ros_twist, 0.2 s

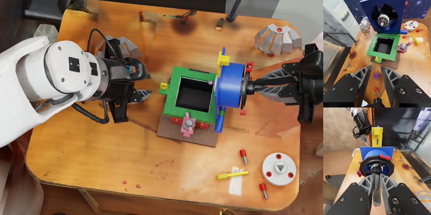R 446 -173 171, 19 82 -54, 97 -22 0, 12. L 477 42 137, 27 -55 -79, -96 -8 -27, 24. Camera 95 19 924, 39 -1 -92, -2 -100 0

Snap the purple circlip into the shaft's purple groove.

right_twist: {linear: {x: 0.000, y: 0.000, z: 0.000}, angular: {x: 0.00, y: 0.00, z: 0.00}}
right_gripper: {position: 0.000}
left_twist: {linear: {x: 0.013, y: 0.021, z: -0.039}, angular: {x: 0.00, y: 0.17, z: 0.07}}
left_gripper: {position: 0.024}
